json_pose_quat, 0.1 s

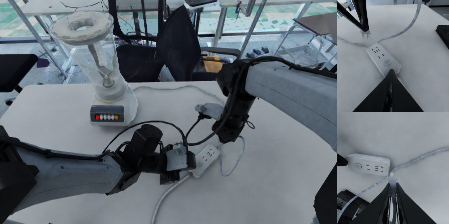R 317 -172 87, -11 -3 -99, 82 -57 -7, 13. L 231 -67 43, 11 -85 -51, -99 -11 -2, 0. Camera 83 -23 536, 58 6 -81, 8 -100 -2
{"right": {"position": [0.317, -0.172, 0.087], "rotation": [0.012, -0.884, -0.464, 0.054], "gripper": 0.013}, "left": {"position": [0.231, -0.067, 0.043], "rotation": [0.321, 0.645, -0.584, 0.375], "gripper": 0.000}}

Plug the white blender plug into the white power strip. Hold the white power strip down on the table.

{"right": {"position": [0.306, -0.154, 0.089], "rotation": [-0.095, -0.901, -0.387, 0.169], "gripper": 0.000}, "left": {"position": [0.228, -0.063, 0.030], "rotation": [0.312, 0.663, -0.577, 0.359]}}
